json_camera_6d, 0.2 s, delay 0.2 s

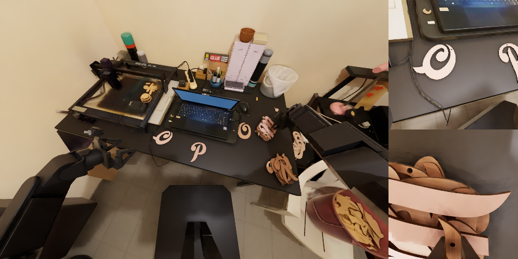R 484 -14 694, -9 42 90, 69 69 -24, 12. L -281 69 469, 52 -24 82, 84 32 -44, 99. Base. Camera 644, 1 -50 -86
{"right": {"position": [0.484, -0.014, 0.694], "rotation": [0.722, -0.598, 0.348, 0.686, 0.685, -0.245], "gripper": 0.012}, "left": {"position": [-0.281, 0.069, 0.469], "rotation": [0.160, -0.917, -0.365, 0.839, 0.322, -0.438], "gripper": 0.099}, "base": [0.000, 0.000, 0.000]}

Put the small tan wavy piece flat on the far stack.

{"right": {"position": [0.477, -0.013, 0.698], "rotation": [0.725, -0.584, 0.364, 0.679, 0.695, -0.236], "gripper": 0.009}, "left": {"position": [-0.281, 0.069, 0.469], "rotation": [0.161, -0.916, -0.366, 0.839, 0.322, -0.438], "gripper": 0.099}, "base": [0.000, 0.000, 0.000]}
